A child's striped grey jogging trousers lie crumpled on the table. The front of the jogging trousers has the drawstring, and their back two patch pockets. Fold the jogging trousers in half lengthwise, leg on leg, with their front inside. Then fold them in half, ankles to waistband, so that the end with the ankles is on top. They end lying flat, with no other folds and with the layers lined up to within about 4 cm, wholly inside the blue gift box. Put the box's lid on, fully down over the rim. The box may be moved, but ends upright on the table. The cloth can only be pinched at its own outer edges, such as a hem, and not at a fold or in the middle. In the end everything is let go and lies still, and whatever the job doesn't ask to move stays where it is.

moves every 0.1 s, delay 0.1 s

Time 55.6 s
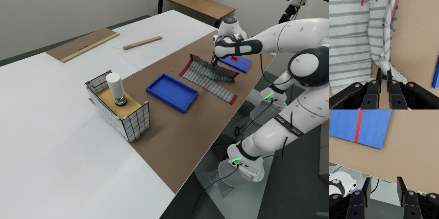C554 R753598547499600500536500593040e801549439 L615644467522594527557465575011e642548342

L487501458512502494490
L487506458512502494490
L487510460513502494490
L490510464512502494490
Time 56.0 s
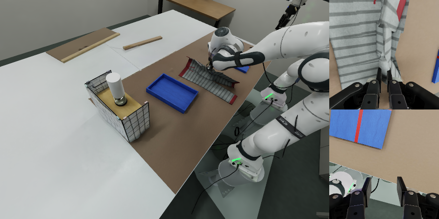C554 R753598547499600500536500593040e801549439 L608649457529589537554454570011e642546336

L491515466512502495490
L491522466511502495490
L493525469510502495490
L495529472508502496490
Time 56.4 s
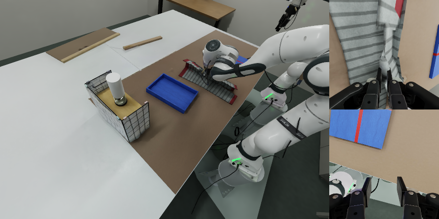C554 R753598547499600500536500593040e801549439 L603654449534582546551443564011e641545334

L498527479506502497490
L501522487506502498490
L502511495506502499490
L502505497506501499490
